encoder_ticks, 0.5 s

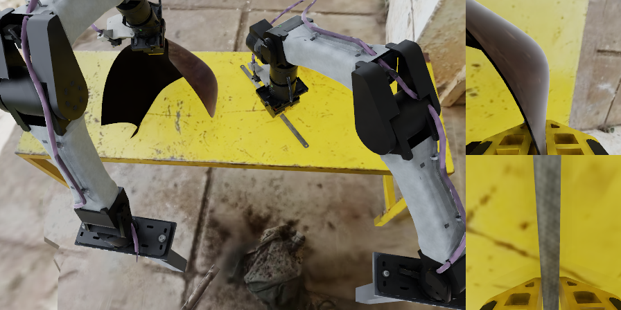R joints 42 142 118 -65 0 2, 353 13 14, 1 1 -100, 64 -77 0, 12. L joints -1 108 91 -55 -4 -99, 425 315 136, 29 7 -95, 94 15 30, 5. Camera -109 -9 704, 42 15 -89, 17 -98 -9
2530,3658,3387,1304,2046,2076,12,2042,3280,3079,1419,2002,916,5

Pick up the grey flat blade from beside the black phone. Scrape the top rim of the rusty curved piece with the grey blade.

2530,3658,3388,1304,2046,2076,0,2038,3278,3067,1459,1998,906,0
